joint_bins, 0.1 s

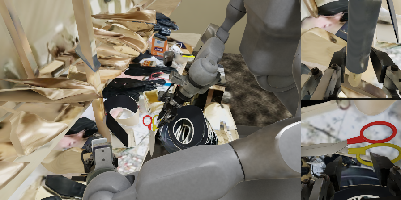R joints -39 80 -44 95 81 -19 79, 366 97 43, 50 7 -87, 11 -99 -1, 46. L joints 34 -45 -6 -51 -17 -16 68, 547 338 116, 39 -72 -57, -91 -40 -11, 34. Camera 336 723 680, 8 -77 -63, -99 -11 1

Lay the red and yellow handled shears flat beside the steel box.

128 130 128 126 127 131 129 136 128 128 128 128 128 128 128 0
